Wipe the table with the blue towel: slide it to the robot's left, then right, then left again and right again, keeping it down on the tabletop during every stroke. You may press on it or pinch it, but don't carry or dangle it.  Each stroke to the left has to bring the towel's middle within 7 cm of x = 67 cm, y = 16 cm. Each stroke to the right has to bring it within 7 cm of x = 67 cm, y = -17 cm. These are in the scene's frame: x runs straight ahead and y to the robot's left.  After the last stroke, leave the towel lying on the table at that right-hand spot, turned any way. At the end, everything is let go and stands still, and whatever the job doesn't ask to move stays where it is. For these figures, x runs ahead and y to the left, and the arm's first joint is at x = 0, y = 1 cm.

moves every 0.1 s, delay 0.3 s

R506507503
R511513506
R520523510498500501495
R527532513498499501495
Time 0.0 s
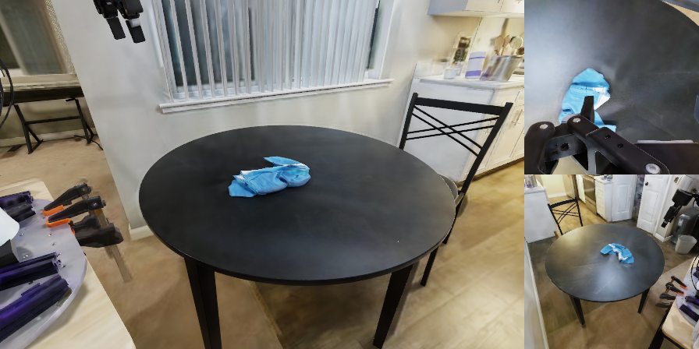C528 R435501391508598519428492569088e346420294

R531536514497499501500
R534538515497499502500
R536537515496499502500
R537534516496498502500
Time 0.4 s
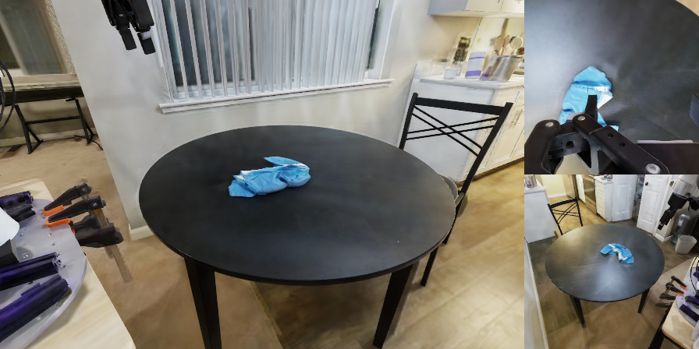C528 R439507393508598519428492569083e351416299

R538533517496498501493
R539534518497498501493
R538534518497498501495
R538535518497498501500
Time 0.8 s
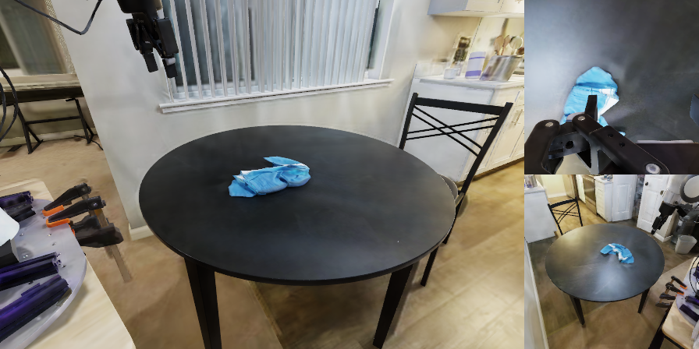C528 R447518397506598516428493569082e362410310

R538536519497499502500
R537535519497499502500
R537536520497499502493
R537537521498499502493
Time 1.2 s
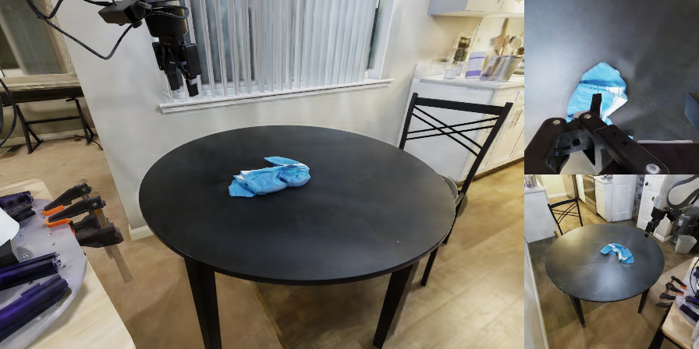C528 R456528401506599513428495569076e375407323

R536536521498499502495
R537537522
R537537522499498501500
R537536521499498501500
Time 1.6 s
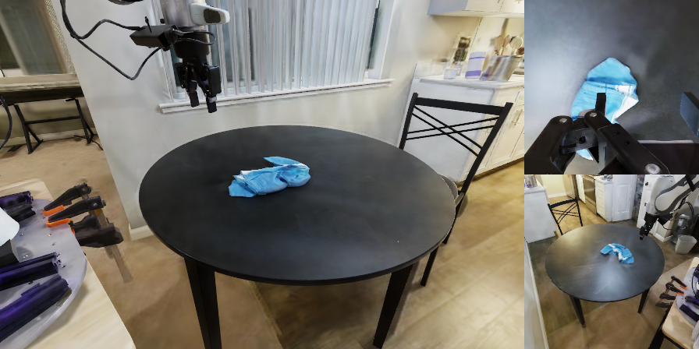C528 R464537405505599510428496569069e386407334

R537537520498499501493
R538537520498499502493
R537537520498499502495
R538538520
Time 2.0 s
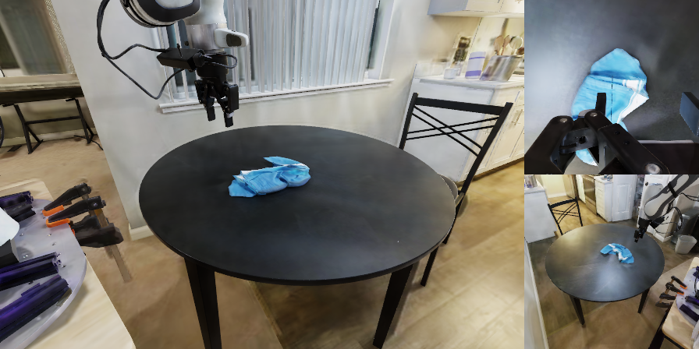C528 R474548410504600508427497568067e398412347

R539538519498499501500
R539537518
R539538519499499501500
R539538518499499501500
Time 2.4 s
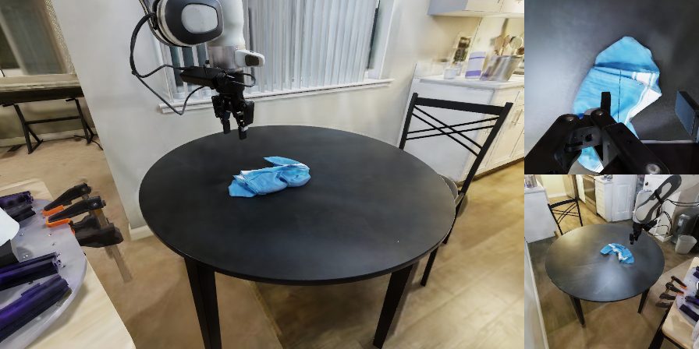C528 R482559415502600505427498568061e408420357

R537536518499500502500
R528527514
R524524513499500502500
R520519511
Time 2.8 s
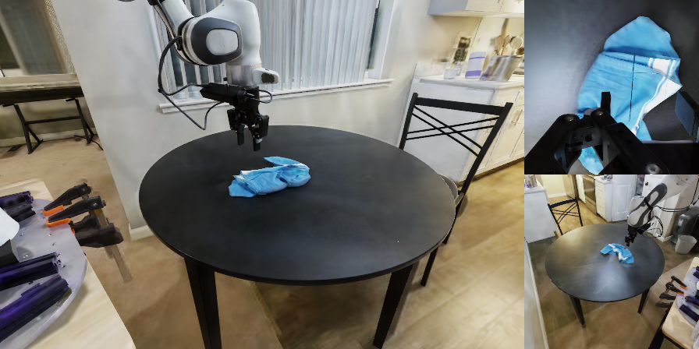C528 R491569420502600502427500568061e417428365

R518517510499499503500
R515513507499499503500
R513511505
R512510504
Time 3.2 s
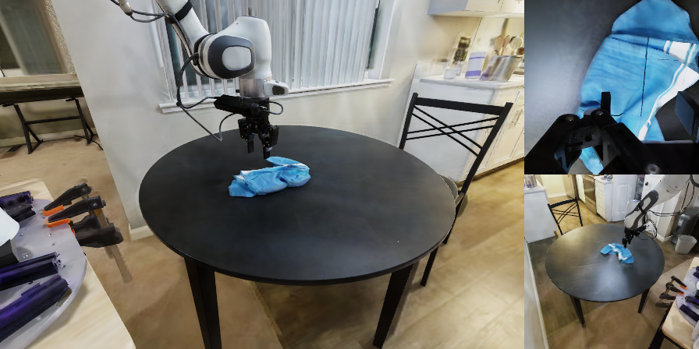C528 R497576423503600502427501568061e422436370

R510509504
R509508504
R508507503
R508507503
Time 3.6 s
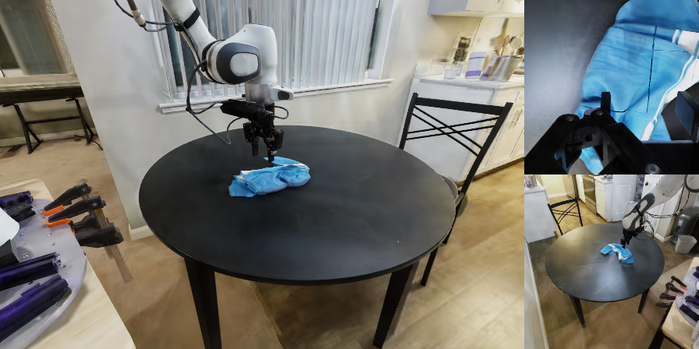C528 R501579425502600501426501568061e425440372

R508507503
R506506502
R504504501
R502502500
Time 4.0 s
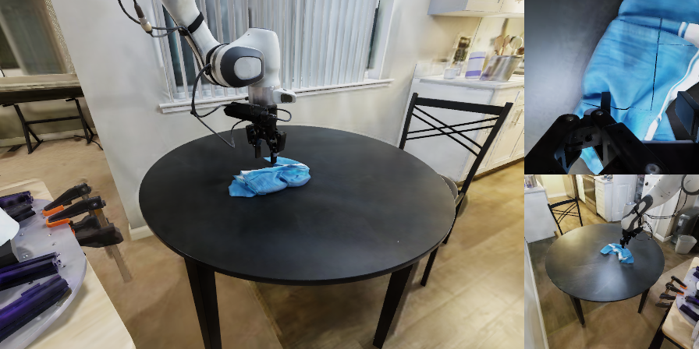C528 R503582426502600500426501568061e426443373

hold
hold
hold
R508509505500500503500
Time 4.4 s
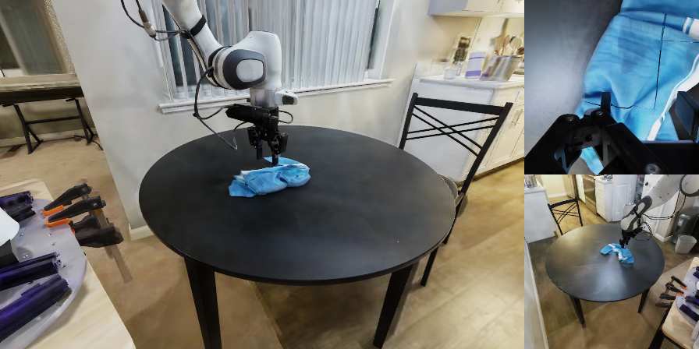C528 R504583426502600500426502568061e427444374

R516518510
R517531512
R515542513
R510541510
R507535508
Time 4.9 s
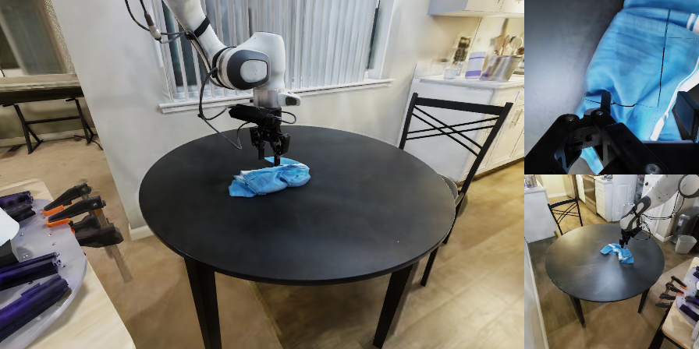C528 R505584426501600500426501568061e428446374

R504525508
R502517509
R494510515
R486506520
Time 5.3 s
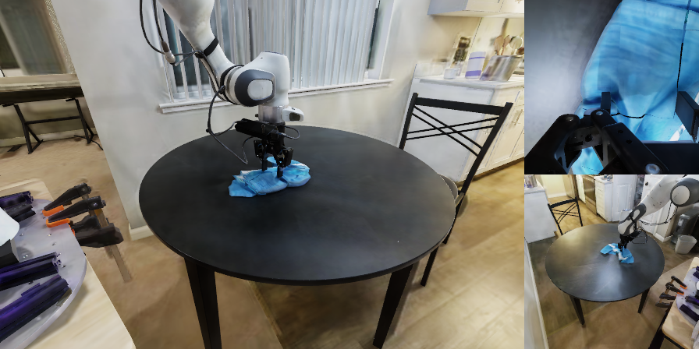C528 R508595428499600499426500568061e432455377

R474506527
R465506532
R460506534
R457506533
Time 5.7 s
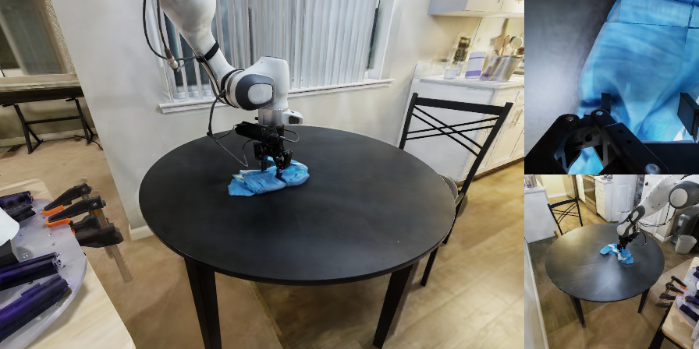C528 R507597430499600499426500567061e433458378

R455505530
R455505527
R454504525
R452503525
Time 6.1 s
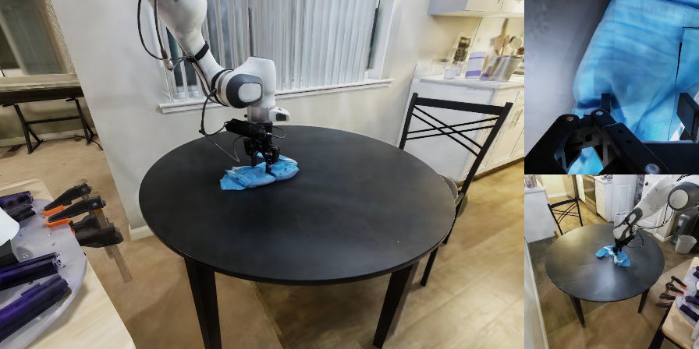C528 R497598441499600500425499566061e429458382

R452503524
R451503524
R451502524
R453502523
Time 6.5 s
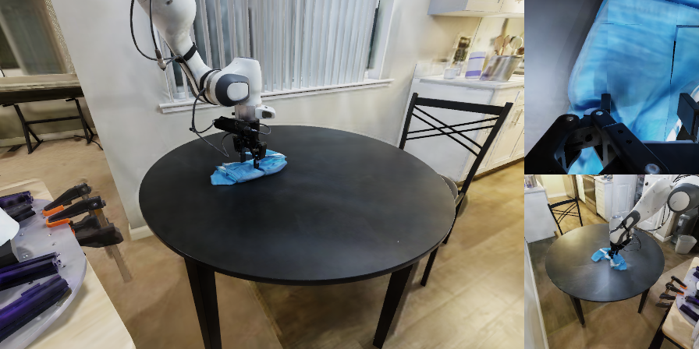C528 R487598451499600500425499566061e424458386

R453502523
R454502523
R458502520
R462502518
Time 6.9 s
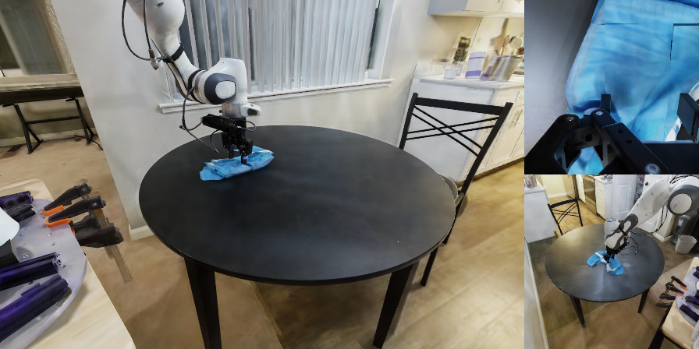C528 R475598460499600500425499566061e418458390

R484501500
R505501483
R519501473
R528501464
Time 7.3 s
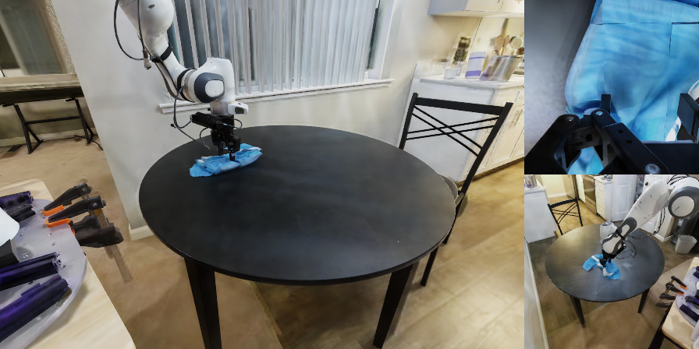C528 R464598467499600500425499566061e414458393

R532501458
R533501456
R532500455
R530500456
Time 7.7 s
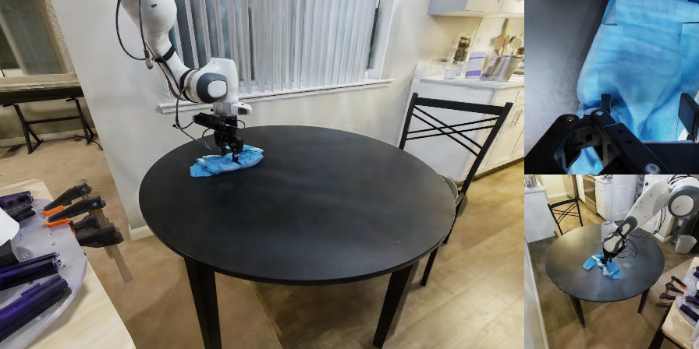C528 R470599463499600500426499568061e416458391

R529500457
R528500458
R528500458
R528500459
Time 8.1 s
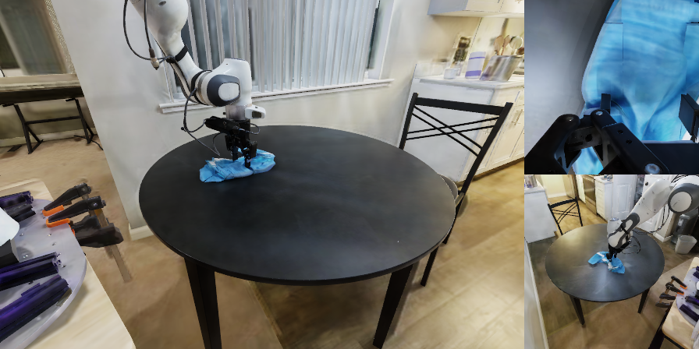C528 R482599453499600500427499568061e421457387

R528500459
R529500459
R529500460
R529500461
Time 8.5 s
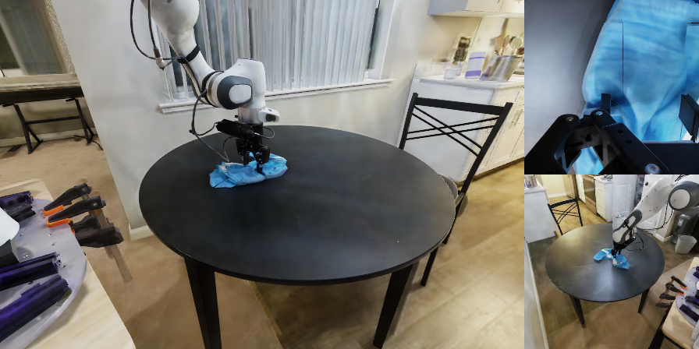C528 R493599442499600500427500568061e427457383

R529501462
R530501464
R531501466
R533502467
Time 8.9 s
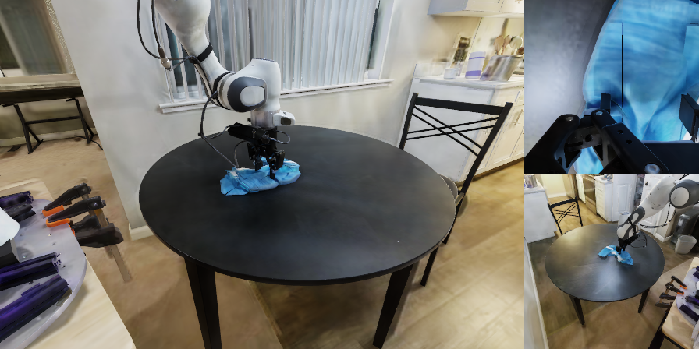C528 R503599431500600500427500568061e432457378

R533503468
R534504469
R534504469
R516504486
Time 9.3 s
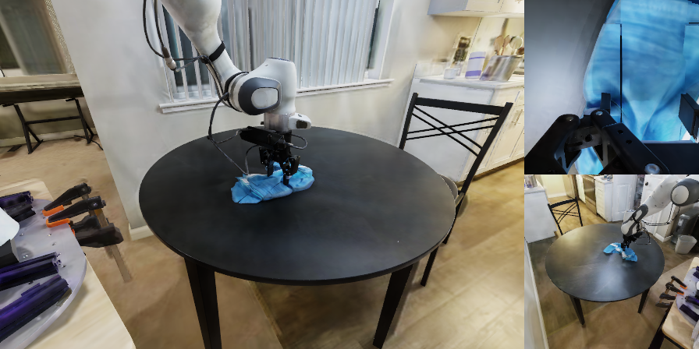C528 R512598421500600500427500568061e436457374

R499504503
R479504522
R468504533
R461503536
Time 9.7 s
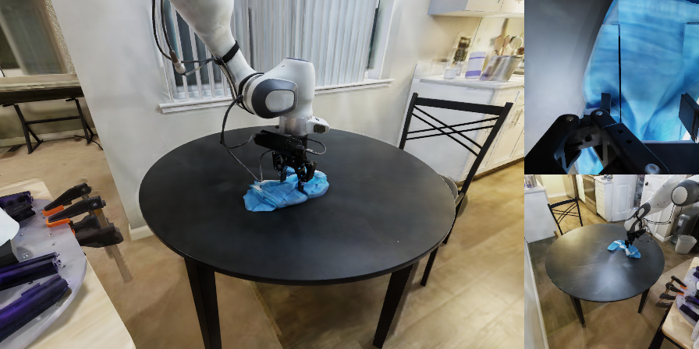C528 R522598411500600501427500568061e440459369

R457503536
R454502533
R454502530
R453501528
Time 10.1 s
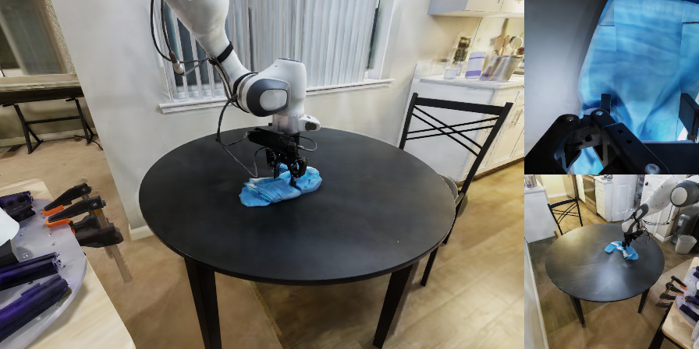C528 R516598420499600501425499567061e438459372

R452501527
R452501527
R452501527
R452501527
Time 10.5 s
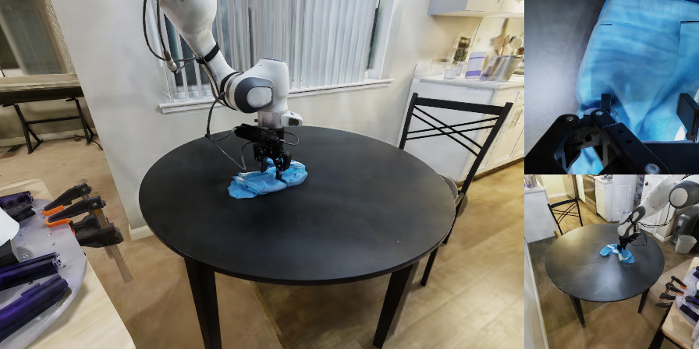C528 R506598431499600501425499566061e433458377

R453501527
R453501527
R453501527
R454501527
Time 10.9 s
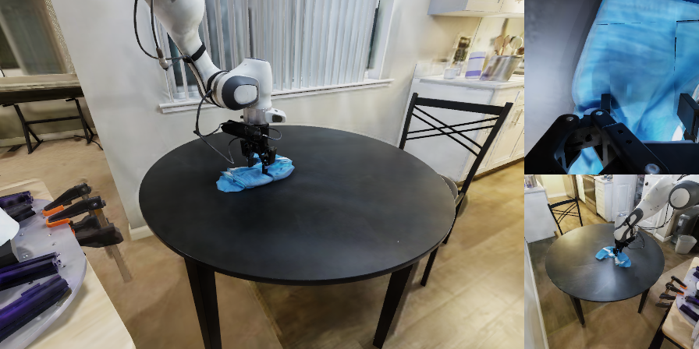C528 R494598441499600501425499566061e428457382

R454501527
R455501526
R456501526
R457501527
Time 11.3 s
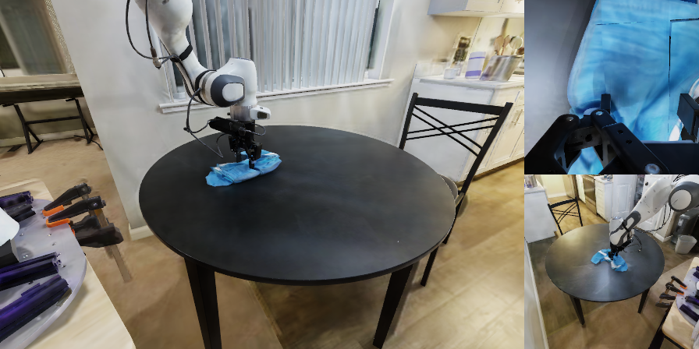C528 R483598452499600501425498567061e423457386

R458501528
R462501526
R467501523
R486502507
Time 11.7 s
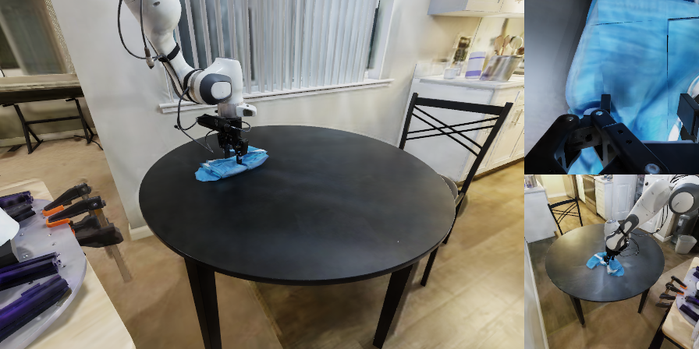C528 R471598461498600501425498567061e417457390

R503502493
R520503478
R531503468
R537503461
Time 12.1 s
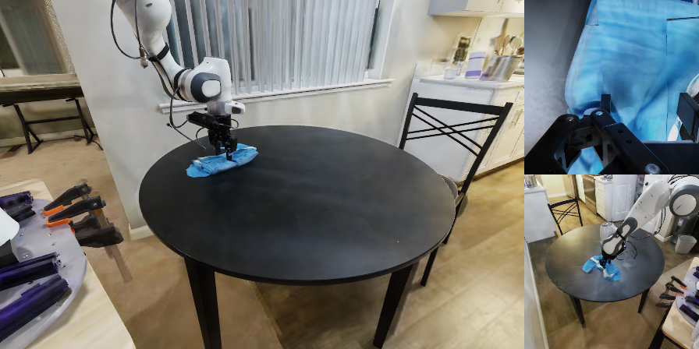C528 R462598467499600501425498567061e413457393

R538503457
R536502457
R533501459
R531501459
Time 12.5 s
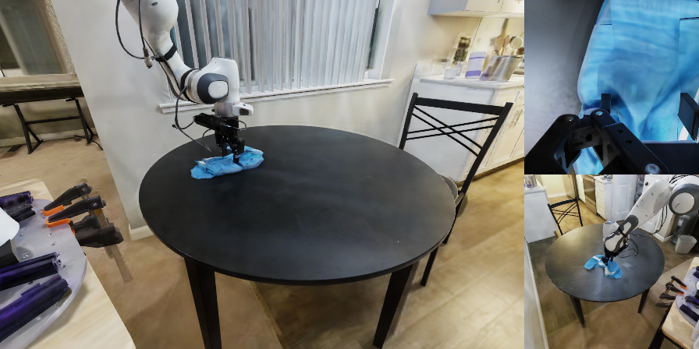C528 R471598461499600501427498568061e417457390

R530501459
R530501459
R530500458
R531500458
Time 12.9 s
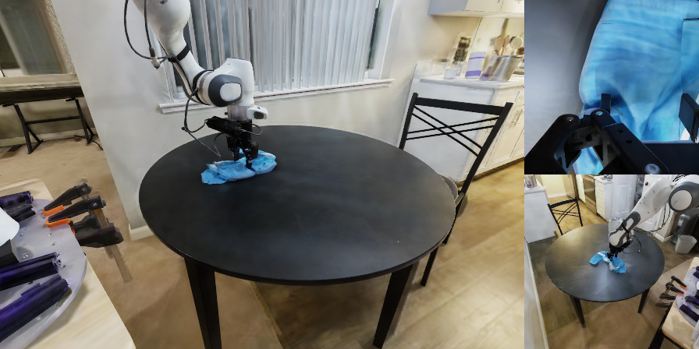C528 R483599451498600501427498569061e423456386

R531500459
R531501460
R530501461
R531501462
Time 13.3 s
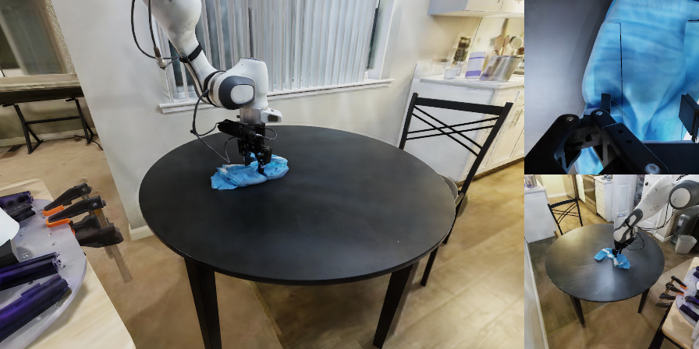C528 R493599442499600501427499569061e427456382

R532501463
R533502464
R534502466
R535503467
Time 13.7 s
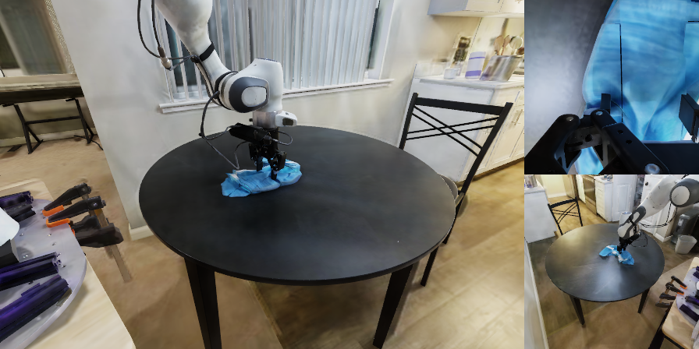C528 R504598429499600501427499569061e433456377

R535504467
R532504471
R529504474
R519496484
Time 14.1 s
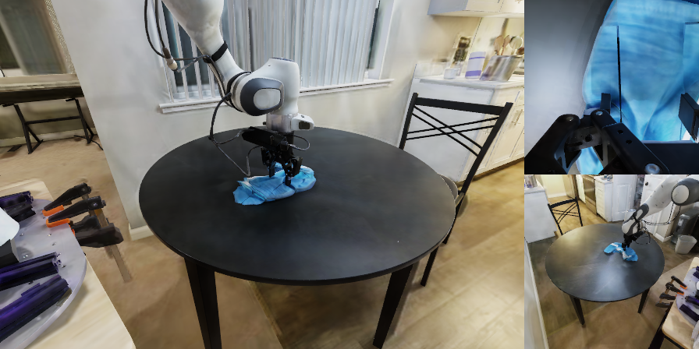C528 R513598420500600501427499569061e437457372

R510488492
R503467498498498500508
R499447500498498500508
R497429499498498500525
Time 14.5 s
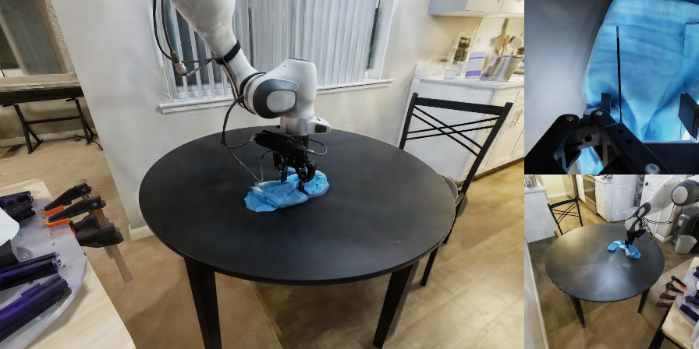C528 R523598411500600502427499569061e441459368

R495419497498498500519
R492439493497499500516
R489463489497499500507
R487485487497500500500
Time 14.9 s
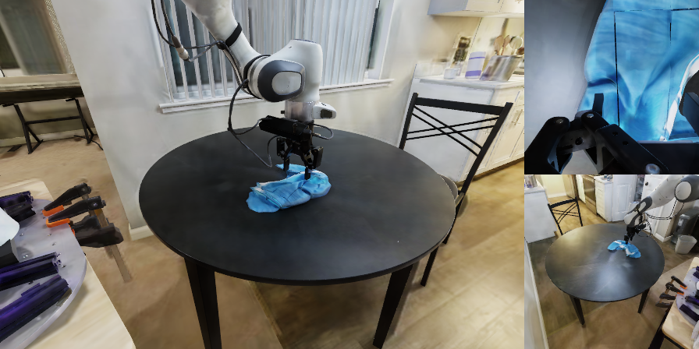C528 R525588413500600502427498568073e440455367

R488498487497500500500
R490501488497500500500
R493498490497500499500
R495496491497500499500
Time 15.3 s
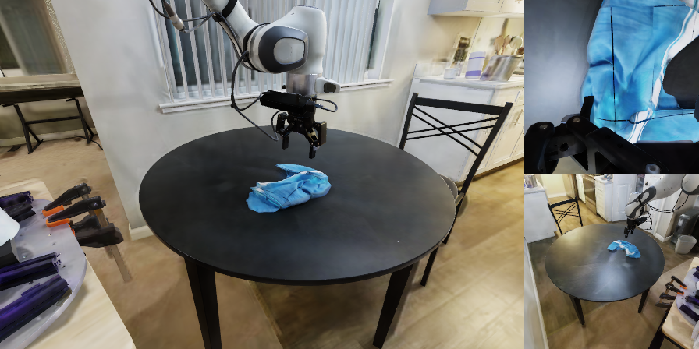C528 R526573414500600503426498568089e436446364

R495496492497500499500
R495496492497499499500
R495496492497499499500
R495496492497500499500
R495496492
R495496492
R495496492
R495496492
R495496493
R495495495
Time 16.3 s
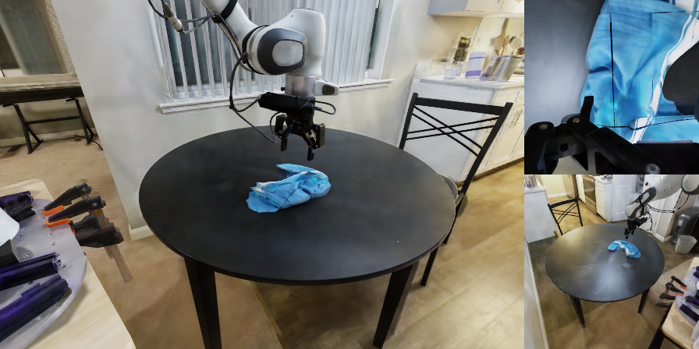C528 R525574413499600502426498568089e436446364

R496496498
R498497500
hold
hold
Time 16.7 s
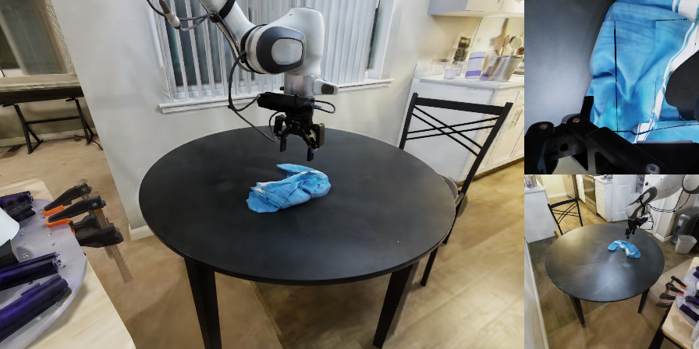C528 R524573411499600500426499567089e435445364

hold
hold
hold
hold
hold
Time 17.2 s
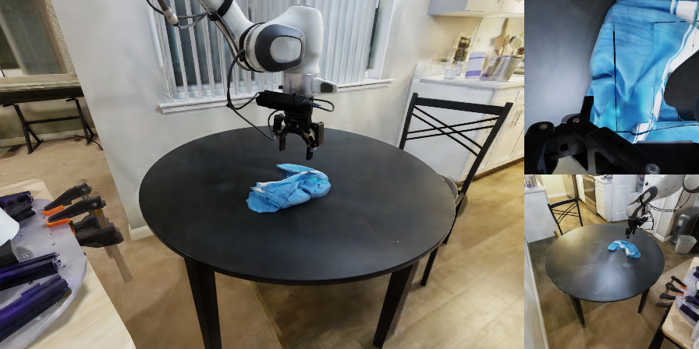C528 R523573411499600500426499568089e435444364

hold
hold
hold
hold
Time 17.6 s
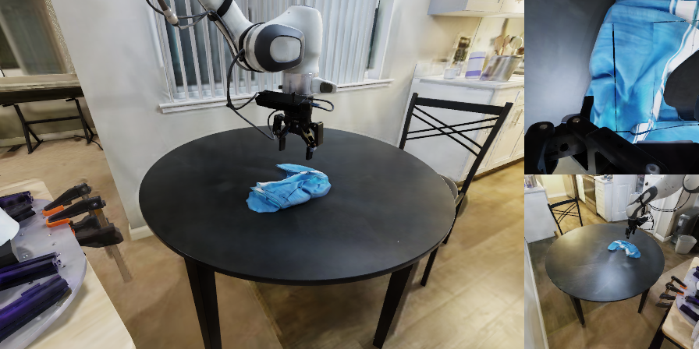C528 R523573411499600500426500568089e434444364

hold
hold
hold
hold
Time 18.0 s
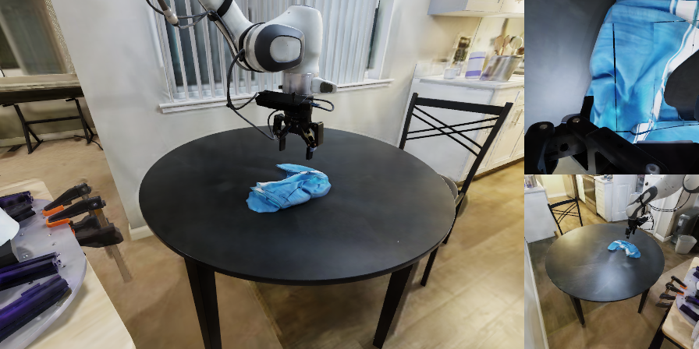C528 R523573411499600500426500568089e434444364

done
